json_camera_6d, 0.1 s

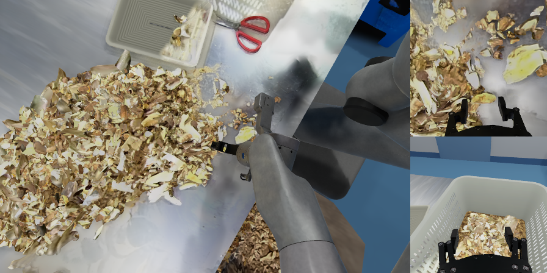R 217 -657 513, -92 -23 30, 26 -96 7, 71. L 54 35 732, -32 -3 95, 89 32 32, 48. Camera 768, 1 -8 -100
{"right": {"position": [0.217, -0.657, 0.513], "rotation": [-0.276, -0.145, -0.950, 0.262, -0.962, 0.070], "gripper": 0.071}, "left": {"position": [0.054, 0.035, 0.732], "rotation": [0.310, -0.948, 0.075, 0.894, 0.318, 0.315], "gripper": 0.048}}

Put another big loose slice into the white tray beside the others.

{"right": {"position": [0.217, -0.657, 0.513], "rotation": [-0.276, -0.145, -0.950, 0.262, -0.962, 0.070], "gripper": 0.071}, "left": {"position": [0.053, 0.036, 0.741], "rotation": [0.311, -0.947, 0.077, 0.895, 0.319, 0.313], "gripper": 0.049}}
